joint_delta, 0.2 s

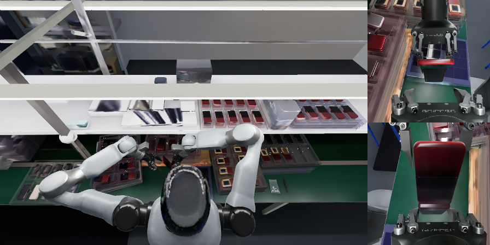R joints -132 -79 79 100 87 -24 -30, 346 97 191, -18 40 -90, 98 17 -12, 53. L joints 135 10 -88 -117 -52 34 54, 343 165 245, 0 -59 -81, -98 -16 11, 73. Camera -127 0 1282, 63 2 -77, 4 -100 0

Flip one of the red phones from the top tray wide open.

R500503500501500502501484 L497501505500501501499501
